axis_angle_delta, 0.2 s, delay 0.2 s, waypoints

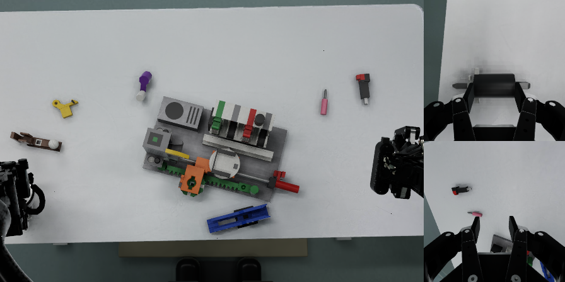R 371 -342 203, 35 0 -94, -93 11 -35, 48. L 299 469 37, -4 26 -97, 99 15 0, 59. Camera 186 27 1243, 21 0 -98, -1 -100 0

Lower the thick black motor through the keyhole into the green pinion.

right position: -0.1 0.0 0.0; rotation: 0.46 -0.66 -0.60 0.1; gripper: 4.9
left position: 0.0 -0.2 0.8; rotation: -0.75 0.36 0.56 0.3; gripper: 1.9
